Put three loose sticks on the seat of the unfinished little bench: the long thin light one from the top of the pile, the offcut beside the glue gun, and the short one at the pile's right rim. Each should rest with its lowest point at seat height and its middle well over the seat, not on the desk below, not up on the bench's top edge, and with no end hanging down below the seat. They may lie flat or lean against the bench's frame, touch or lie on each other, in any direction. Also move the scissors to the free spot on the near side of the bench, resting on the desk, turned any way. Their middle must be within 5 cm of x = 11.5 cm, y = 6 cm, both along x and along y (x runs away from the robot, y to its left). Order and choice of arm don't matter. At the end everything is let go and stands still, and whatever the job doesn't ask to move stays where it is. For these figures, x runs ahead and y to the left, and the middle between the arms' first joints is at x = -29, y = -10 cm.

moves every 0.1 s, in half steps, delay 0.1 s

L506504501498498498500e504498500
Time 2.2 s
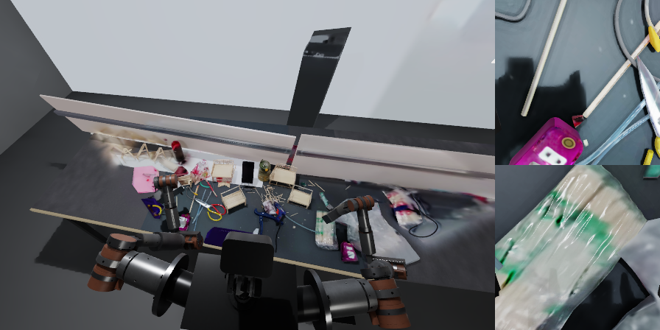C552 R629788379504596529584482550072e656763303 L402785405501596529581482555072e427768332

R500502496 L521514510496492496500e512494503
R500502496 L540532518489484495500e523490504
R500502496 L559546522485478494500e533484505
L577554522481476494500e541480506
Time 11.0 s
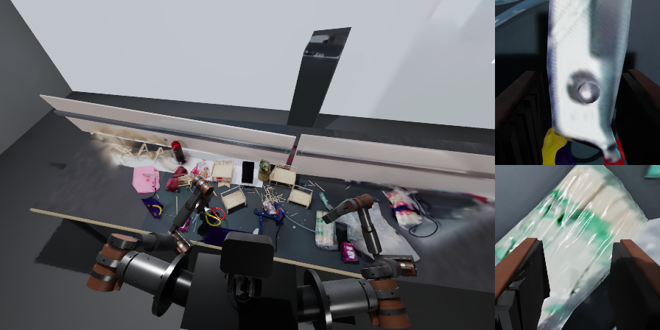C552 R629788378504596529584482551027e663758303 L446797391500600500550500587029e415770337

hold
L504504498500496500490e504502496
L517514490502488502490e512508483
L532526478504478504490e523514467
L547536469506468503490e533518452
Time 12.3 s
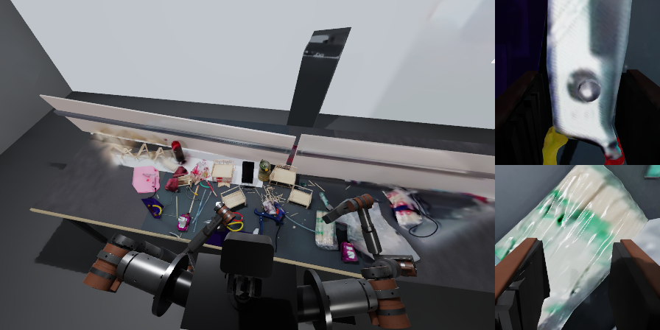C552 R629788378504596529584482551027e663758303 L473809375497598519485481597029e433775310

L509500493e509498491
hold
hold
hold
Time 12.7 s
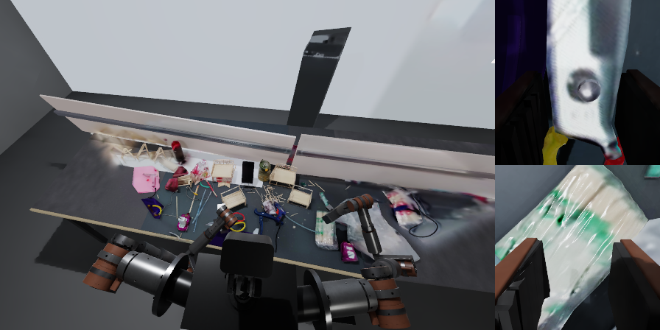C552 R629788378504596529584482551027e663758303 L474808374496598520483480596029e433775309

hold
L501508510
L502516518
L502520520e470504537
L502520520e464504542
L498518522
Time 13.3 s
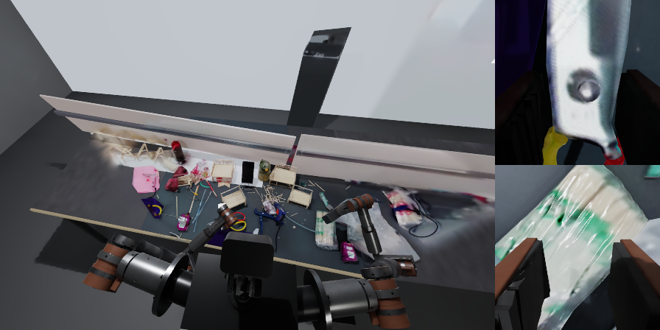C552 R629788378504596529584482551027e663758303 L474813378496598520483480596029e431775312

L500518520
L500518520
L499512512e484500522
L500504504500500500518e486500518
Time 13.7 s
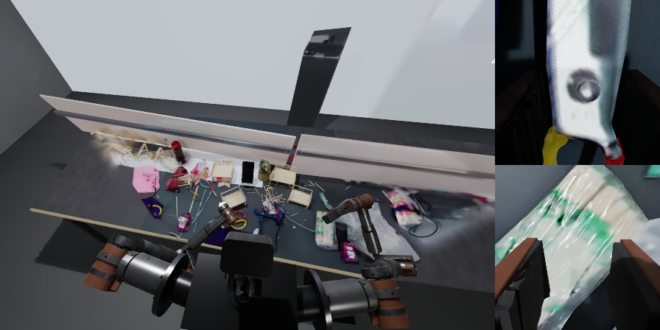C552 R629788378504596529584482551027e663758303 L475816381497598520482480596029e429775316

L498500504500500500518
L498500500500500500512
hold
hold
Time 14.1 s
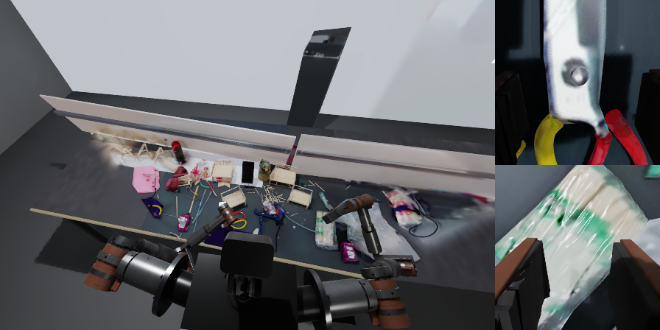C552 R629788378504596529584482551027e663758303 L475816382497598520483480596047e427775318

hold
L500480502
L500462500
L502428502
L502404502
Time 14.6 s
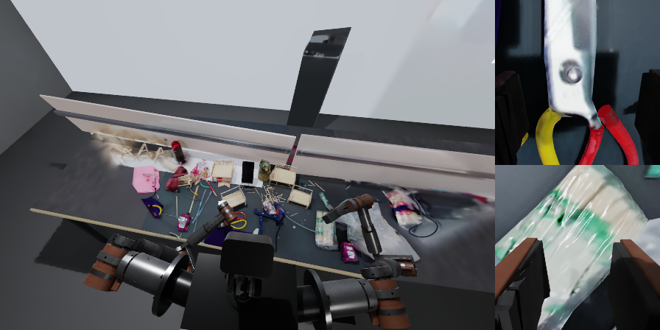C552 R629788378504596529584482551027e663758303 L474808381496598519483480597047e429774321

L477402513
L448410520e487484552
L426420526e472486555
L419426529
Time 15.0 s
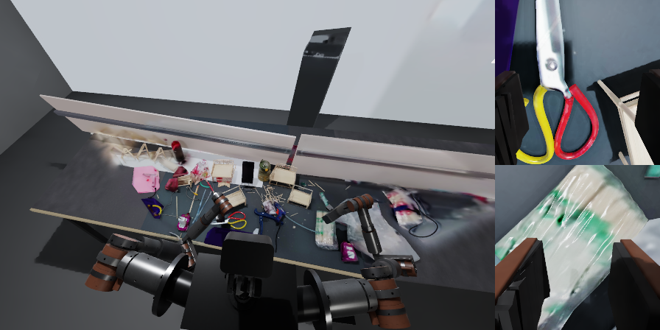C552 R629788378504596529584482551027e663758303 L465789384496598520483480597047e429770329

L415428529
L415428529
L417428529
L417428529
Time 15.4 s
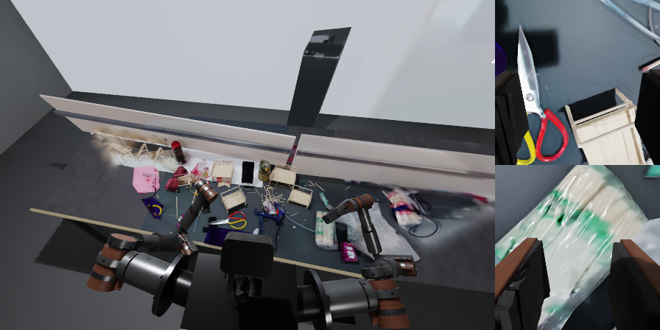C552 R629788378504596529584482551027e663758303 L446774391495598521485479597047e429766337

L459460512
L494490499498496496500e513490505
Le485502510
hold
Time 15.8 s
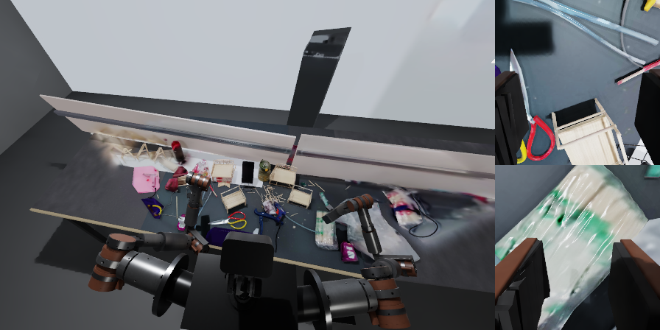C552 R629788378504596529584482551027e663758304 L441769393497598520483480596047e439761336

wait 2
R500502502500502500500e498502500
R497506506500510502500e490506503
R496512515500520504500e481512506
R492520521501528506500e471516509
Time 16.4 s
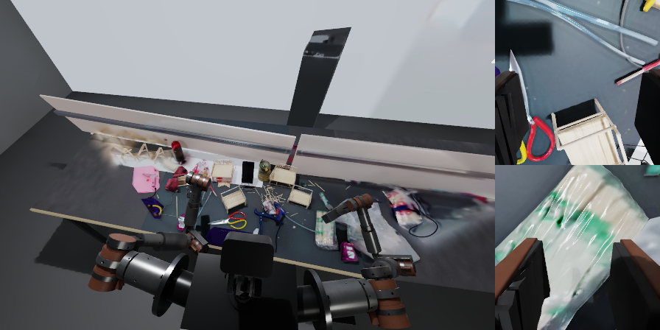C552 R629789380505596528588483544027e661760304 L441768393497598520483480596047e438761336

R486526524501536508500e461520510
R483532528501544510500e451524513
R479538530501550510500e443526516
R473540529499552510500e436524519
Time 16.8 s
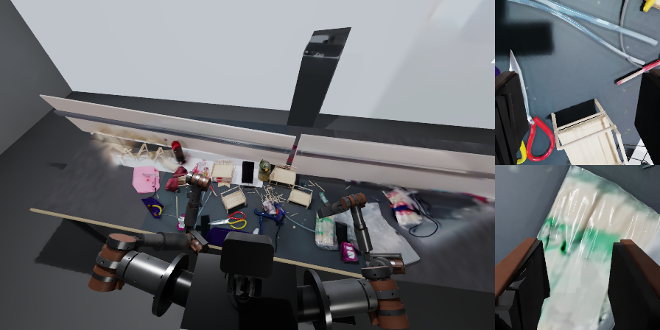C552 R626796385508596527599489513027e651764307 L441768393497598520483480596047e438761336

R467542528499554508500e430524522
R461544526501556506500e424522520
R454544525501556506500e420518521
R448542522500556504500e416514521
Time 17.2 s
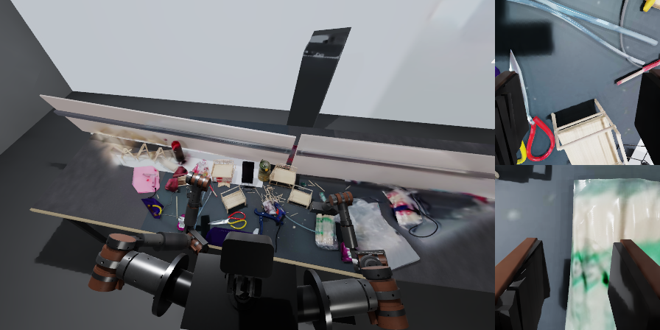C552 R619805391513597523595494470027e636768311 L441768393497598520483480596047e438761336

R442538520502554502500e412510522
R437534517502552500500e412506520
R437528513504550498500e414500519
R435520513506544495500e417498517
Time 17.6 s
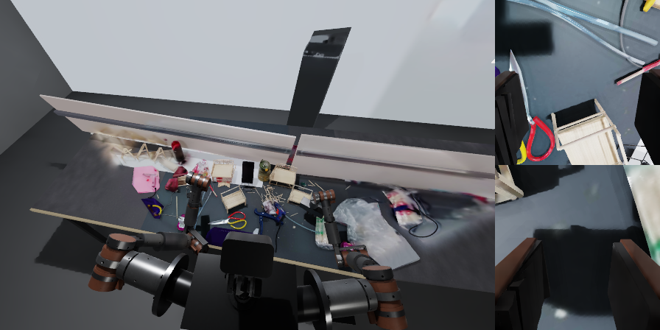C552 R608813395522596517575494434027e619770315 L441768393497598520483480596047e438762336

R435514511508540495500e421494515
R437508509510536495500e425492512
R440504506510532495500e433490509
R446498506510526495500e439488509
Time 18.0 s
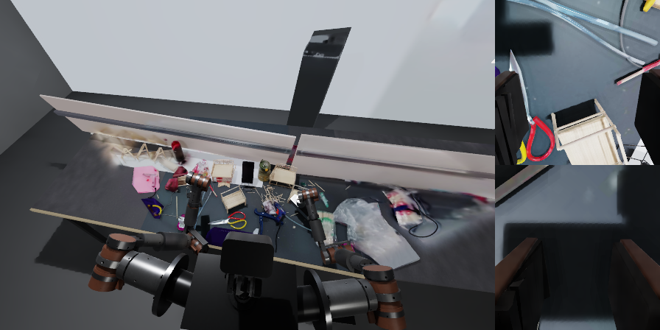C552 R596815397531594516553497415027e604768317 L441768393497598520483480596047e438762336

R454496507508520495500e449488508
R462496504508518495500e458488507
R472494503506512495500e470492503
R482496502504506498500e482494502
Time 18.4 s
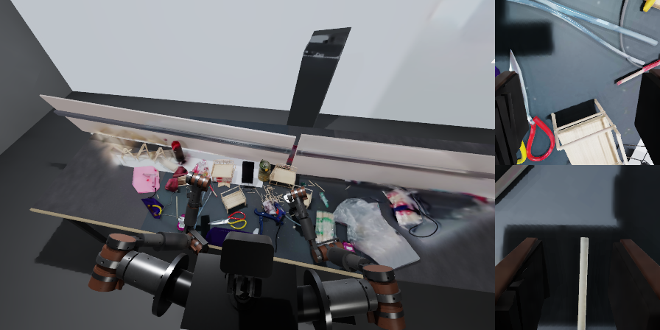C552 R588814397536592516541500409027e595767318 L441768393497598520483480596047e438762336

R492498501e492498501
hold
hold
hold
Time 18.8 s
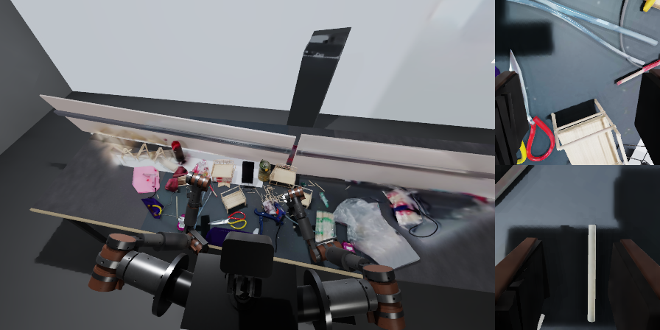C552 R587814398537592517540500408027e594766318 L441768393497598520483480596047e438762336

hold
R500500498500500500492
R500502498500500500492
R498504496
hold
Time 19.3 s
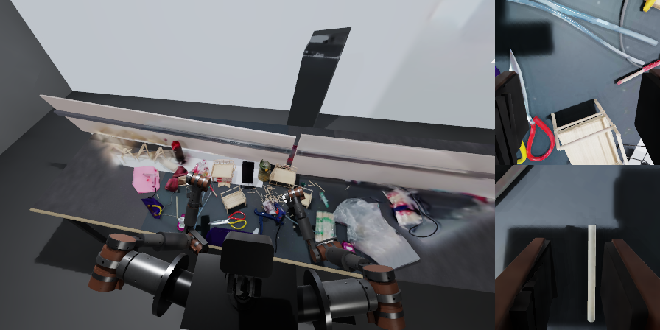C552 R587814397537591516540500408020e593766318 L441768393497598520483480596047e438762336

hold
R500502496
R499502494
hold
